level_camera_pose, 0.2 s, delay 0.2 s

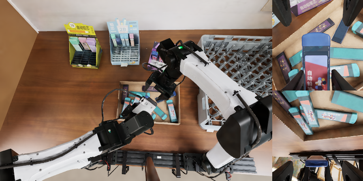R 28 583 219, -47 85 -23, 77 28 -57, 60. L -21 609 170, 28 66 70, 76 29 -58, 30. Camera 750, -7 93 37, 100 7 0
R507646305453585477577528443060 L495652293528566570576529442030

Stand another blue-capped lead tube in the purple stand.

R504648302451584476576528442061 L495652293528566570576529442019
